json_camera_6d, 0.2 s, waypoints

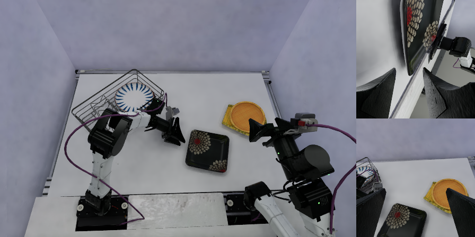R 280 6 680, -15 -86 49, 97 -4 23, 92. L 13 106 1001, 84 41 35, 50 -37 -78, 41. Camera 963, 2 -52 -85
{"right": {"position": [0.280, 0.006, 0.680], "rotation": [0.183, -0.508, -0.842, 0.972, -0.036, 0.233], "gripper": 0.092}, "left": {"position": [0.013, 0.106, 1.001], "rotation": [0.194, -0.834, 0.516, 0.504, -0.367, -0.782], "gripper": 0.041}}

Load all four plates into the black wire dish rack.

{"right": {"position": [0.280, 0.006, 0.680], "rotation": [0.182, -0.508, -0.842, 0.972, -0.037, 0.233], "gripper": 0.092}, "left": {"position": [0.033, 0.125, 1.003], "rotation": [0.201, -0.823, 0.532, 0.524, -0.368, -0.768], "gripper": 0.042}}
